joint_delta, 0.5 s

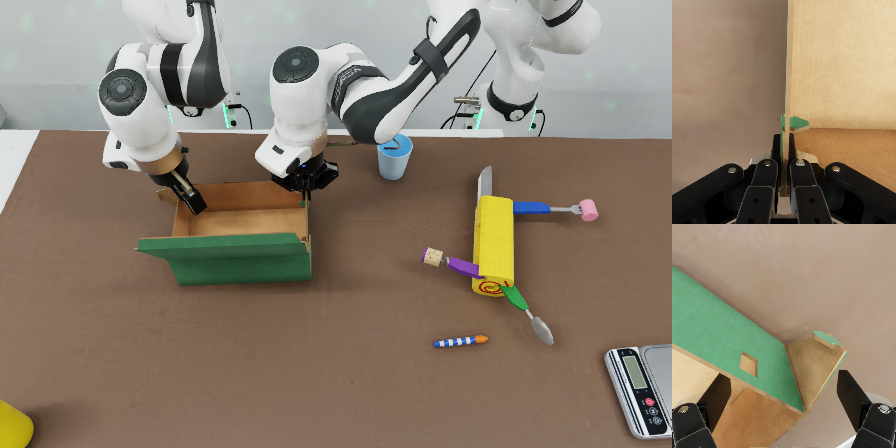R joints -34 -12 40 -141 11 119 45, 395 -345 72, -21 0 -98, -70 -70 16, 86. L joints -27 25 -32 -100 10 118 -64, 385 -99 76, -11 0 -99, 9 -100 -1, 6. Camera 1064 -33 896, -59 -1 -81, -1 100 0

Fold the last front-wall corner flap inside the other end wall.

R500503503495495509503499 L500500500500500501500494
